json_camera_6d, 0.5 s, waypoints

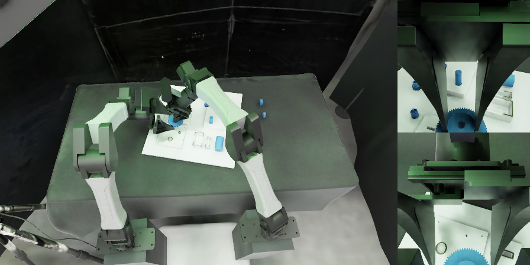R -92 -61 954, -67 47 57, -14 -84 52, 30. L -114 -46 965, 96 1 28, 14 84 -53, 73. Camera 889, -2 -51 -86
{"right": {"position": [-0.092, -0.061, 0.954], "rotation": [-0.724, -0.270, -0.635, -0.142, -0.842, 0.520], "gripper": 0.030}, "left": {"position": [-0.114, -0.046, 0.965], "rotation": [0.238, -0.543, -0.805, 0.138, 0.840, -0.525], "gripper": 0.073}}

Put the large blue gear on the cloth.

{"right": {"position": [-0.092, -0.061, 0.953], "rotation": [-0.724, -0.272, -0.634, -0.139, -0.842, 0.521], "gripper": 0.023}, "left": {"position": [-0.101, -0.052, 0.967], "rotation": [0.240, -0.528, -0.815, 0.139, 0.849, -0.509], "gripper": 0.074}}
